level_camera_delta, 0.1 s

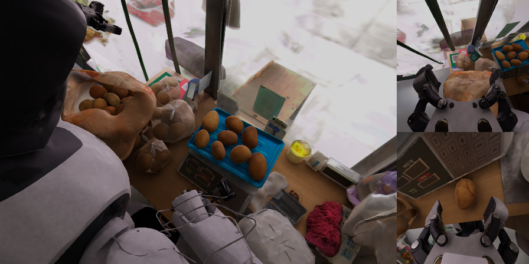R 33 884 228, 22 92 31, 47 18 -87, 100. L -287 469 731, 66 57 49, 61 -1 -80, 120. Camera 958, 0 85 53, 100 0 0

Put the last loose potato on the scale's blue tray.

R499506500495503498501
